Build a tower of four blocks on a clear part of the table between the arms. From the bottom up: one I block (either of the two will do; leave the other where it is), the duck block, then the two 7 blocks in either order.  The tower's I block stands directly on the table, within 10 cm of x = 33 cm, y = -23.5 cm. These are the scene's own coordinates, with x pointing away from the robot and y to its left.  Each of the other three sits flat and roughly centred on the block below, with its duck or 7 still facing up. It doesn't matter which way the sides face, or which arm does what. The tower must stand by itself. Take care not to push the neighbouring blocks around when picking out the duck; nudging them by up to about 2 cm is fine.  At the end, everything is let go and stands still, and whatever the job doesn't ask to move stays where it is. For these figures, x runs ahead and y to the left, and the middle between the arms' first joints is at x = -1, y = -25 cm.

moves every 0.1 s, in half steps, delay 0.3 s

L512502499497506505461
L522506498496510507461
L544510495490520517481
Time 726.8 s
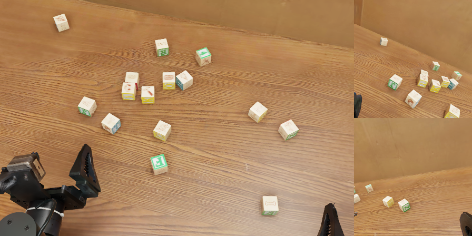C560 R573657299509502600597521491098 L451662328505506600594466497098

L559516495488526524500
L568512492487530530500
L571500494490532532500
L571488494492532533500
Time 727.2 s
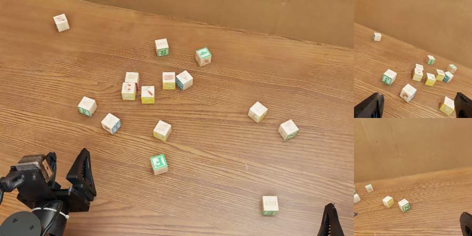C560 R573657299509502600597521491098 L459667327517515597595471487059

L571488496494532533500
L574488497494534531500
L574492497494534531500
L576490497494536531500
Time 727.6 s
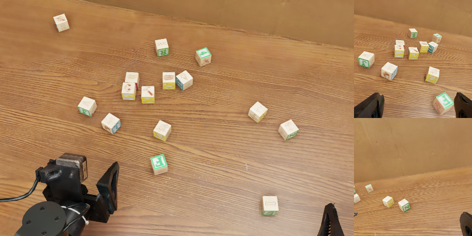C560 R573657299509502600597521491098 L470671325532527591595483472059

L581490495495538528500
L584490497494540526500
L588492496493540527500
L590492495493542527500
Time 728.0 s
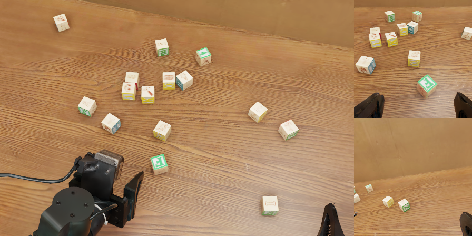C560 R573657299509502600597521491098 L481674324541542581590496457059

L589494493492542525500
L587500492490542525500
L588502489488544526500
L591496493490544525500
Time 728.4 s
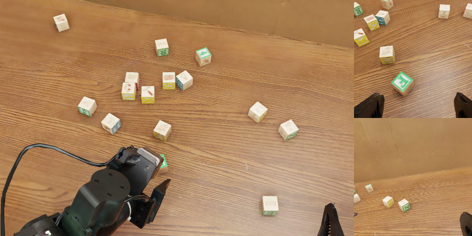C560 R573657299509502600597521491098 L494677323548556568580505440059

L593498492490544523500
L593502490490544523500
L592504488490546523500
L592502488490546523500
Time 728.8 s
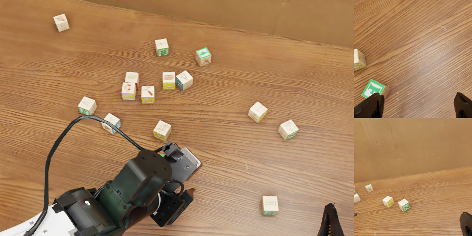C560 R573657299509502600597521491098 L506681321549571551564510424059

L593502490487546522500
L593504490487546522500
L593506490487546520500
L594510488487546520500
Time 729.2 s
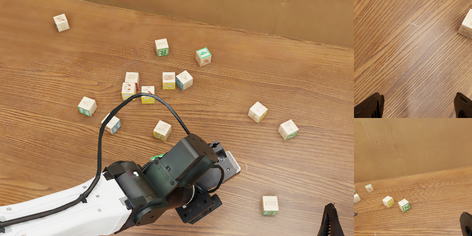C560 R573657299509502600597521491098 L519684320544583533546511412059

L588508489488544518500
L568504490492534510500
L558502491494530508500
L552504493494526508500
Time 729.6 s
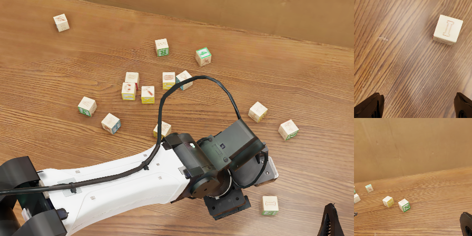C560 R573657299509502600597521491098 L531687318536592515525506403059

L554506494494526508500
L546508492494522508500
L537504492495518503500
L533504493496516501500
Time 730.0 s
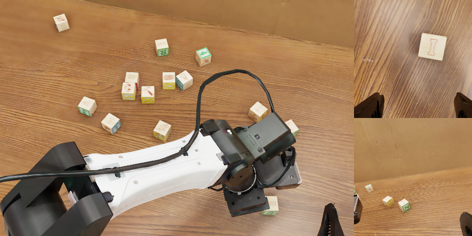C560 R573657299509502600597521491098 L539689318530595507513503401059

L529504492495516503500
L529506492495516503500
L529508492495514503500
L529510492495514503500
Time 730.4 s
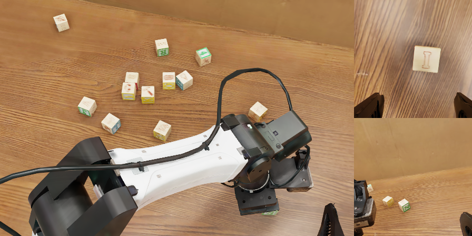C560 R573657299509502600597521491098 L542690318527596504508502400059

L525506491496512501500
L521504492498510499500
L514500492498508499500
L515500494498506499500
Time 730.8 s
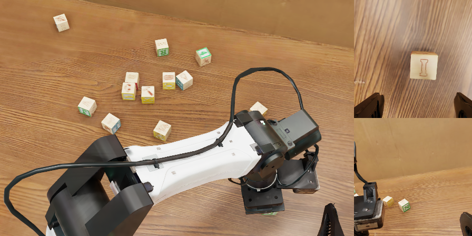C560 R573657299509502600597521491098 L544691317524597501503500400059

L513502493498506499500
L513502493498506499500
L511502493498506499500
L507500496
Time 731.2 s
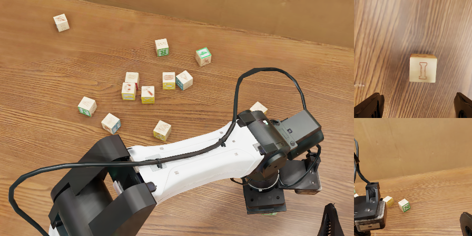C560 R573657299509502600597521491098 L545691317524597500503500400059

hold
hold
hold
hold
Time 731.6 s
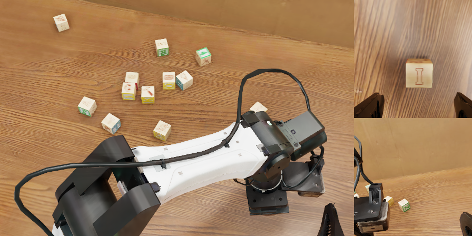C560 R573657299509502600597521491098 L546691316525597499500499400059

L503508497
L507516494
L511532495
L512540497
L506536498
L495536497
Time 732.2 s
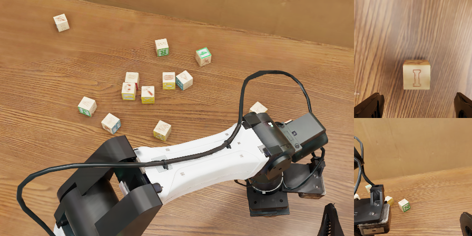C560 R573657299509502600597521491098 L548693316526597499499499400059

L491536498
L488540495
L484542494497496505500
L484536494497496505500
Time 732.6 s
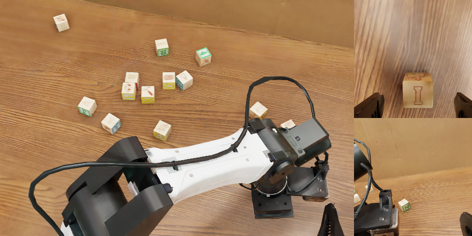C560 R573657299509502600597521491098 L550696316527596499498500400059

L488532495499496504500
L491532498499496504500
L491534498497496505500
L491534498497496505500
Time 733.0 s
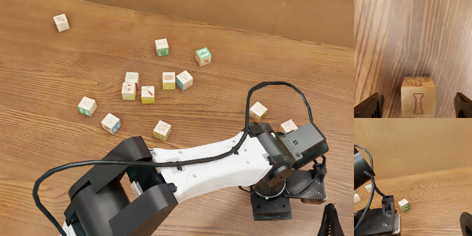C560 R573657299509502600597521491098 L550699316527596499498500400059

L491524498499496504500
L493516498
L494512500
L492512500
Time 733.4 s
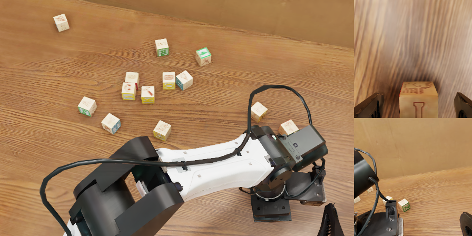C560 R573657299509502600597521491098 L550702316526597499498499400059

L492512500
L492512500
L492512500
L491512498
L492510500
L494506502
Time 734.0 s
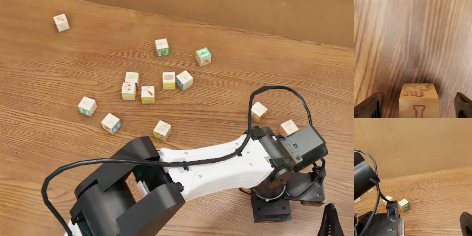C560 R573657299509502600597521491098 L550702316526597499499499400059

L496502501
hold
hold
hold
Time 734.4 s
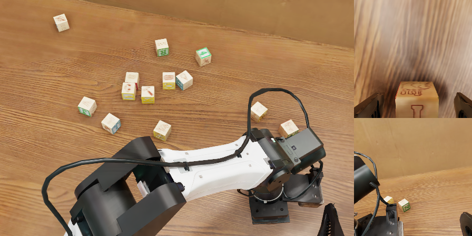C560 R573657299509502600597521491098 L549703316525597499500499400059

R500500500500500500460 L500500500500500500460
R500500500500500500460 L500500500500500500460
R500500500500500500481 L500498500500500500482
L500500500500500500489
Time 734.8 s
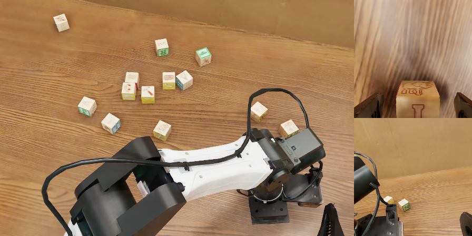C560 R573657299509502600597521491068 L549703316525597499500499400034

L500500500500500500489
L502500499500500500489
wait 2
L505486503
L510474506
L502460514499494498490
L498448523503486495490
R498504509495498497500 L481444532503478495490
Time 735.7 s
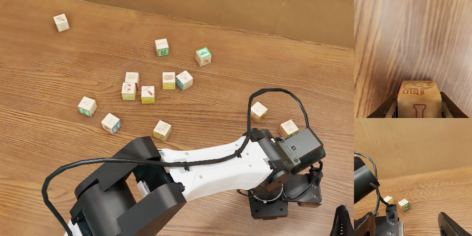C560 R573657299509502600597521491059 L548703315523597498500498400030

R497510519489494497500 L471436541504472493490
R493520537477488492500 L457430550506464490490
R488520549470482487500 L444434554506460492490
R486508557469478483500 L441444551504460493490
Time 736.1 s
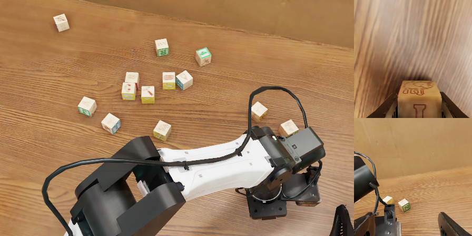C560 R573660301508507599597521491059 L545701317522598499509497400030

R488492565474476478500 L444452548505460495490
R489490569475474477500 L446458547507460494490
R488492571473474476500 L448458547506462492490
R486492574475472476500 L448458547506462492490
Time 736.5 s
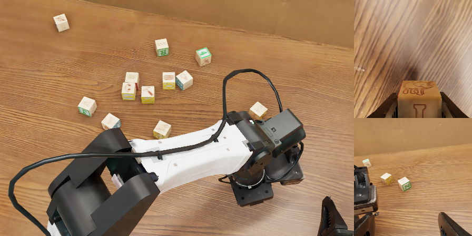C560 R572668309499528596598517496059 L537697323521598503526497403030

R487492576475472476500 L448460547506462492490
R483496577474470478500 L452462544507464494490
R483494579475470477500 L453464541507466494490
R484494581475470477500 L455466541507468494490
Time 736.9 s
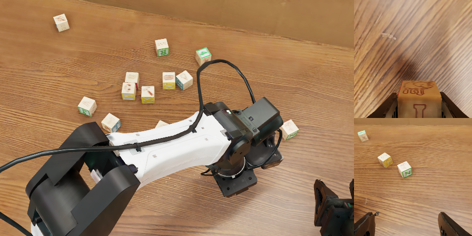C560 R571674319492551586599510504059 L528696328520598507543498410030

R484500581474468478500 L455468541509468494490
R484502583476470479500 L456468538509470494490
R487502586476470479500 L458470536507470494490
R489506585475470477500 L461470533507474494490
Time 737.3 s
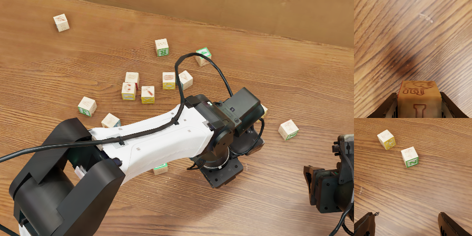C560 R568679330484572568598505518059 L520696333518598511558498419030

R492508587475470477500 L465472532507476494490
R491510585475472477500 L472472528509480494490
R491512583476472479500 L477472525509484494490
R494504566487478483500 L482470519507488496490
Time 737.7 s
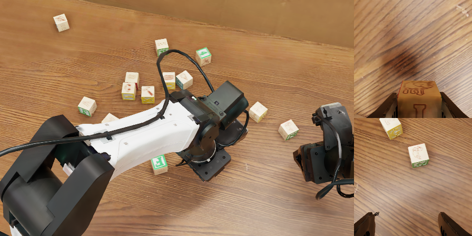C560 R566684341481586547595504531059 L515696336516598513568498426030

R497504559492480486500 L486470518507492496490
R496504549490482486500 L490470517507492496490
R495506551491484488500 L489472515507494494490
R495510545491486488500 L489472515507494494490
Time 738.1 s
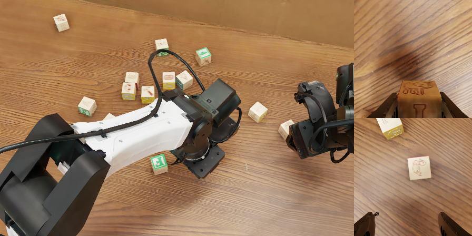C560 R565687349483593533592503539059 L513697337516598514571499429030

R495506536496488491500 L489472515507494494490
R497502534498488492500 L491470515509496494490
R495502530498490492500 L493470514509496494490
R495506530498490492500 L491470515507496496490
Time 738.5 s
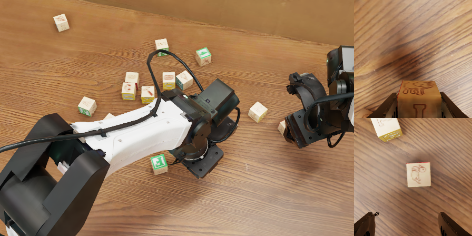C560 R565689353484595526590503543059 L513697337515598514571499430030

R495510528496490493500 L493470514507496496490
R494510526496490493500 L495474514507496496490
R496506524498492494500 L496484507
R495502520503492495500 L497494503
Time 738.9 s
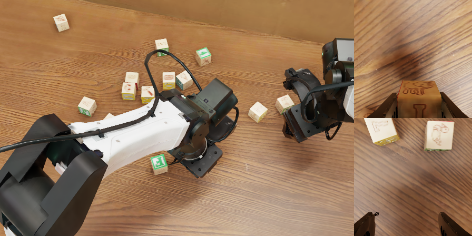C560 R565690355486597521589503546059 L512696338516597516572499431030

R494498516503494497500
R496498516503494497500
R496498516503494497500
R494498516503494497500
